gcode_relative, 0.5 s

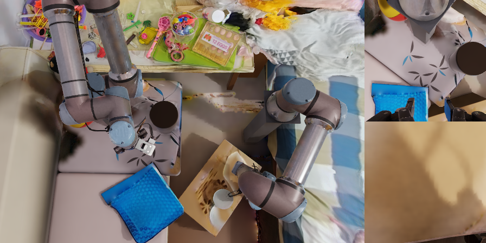R -340 -380 179, 32 -15 -93, 78 -52 35, 88. L -216 247 822, 8 4 -100, 59 -81 1, 48. Camera -435 43 2004, 26 1 -97, 2 -100 0

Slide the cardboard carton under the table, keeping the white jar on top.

T1 G91 G1 X28.4 Y7.7 Z0.1 A-0.3 B0.3 C3.0 S87.6
T2 G91 G1 X0.0 Y0.0 Z0.0 A0.0 B0.0 C0.0 S48.6
